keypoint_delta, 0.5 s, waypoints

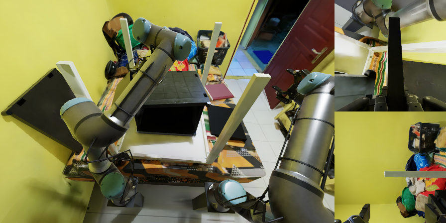R 539 348 502, -27 -1 96, 0 100 1, 88. L -168 454 547, -59 79 -18, -77 -62 -17, 25. Camera 974, 2 77 64, 100 -2 0

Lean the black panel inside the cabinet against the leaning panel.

R500500500500504500500495500 L342452516626560470586516479
